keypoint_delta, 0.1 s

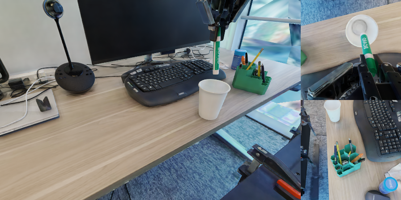R 174 88 451, 0 100 -2, -95 0 -33, 17. Camera 330, -2 53 85, 100 3 0

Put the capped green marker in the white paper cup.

R495526510487499491520499502
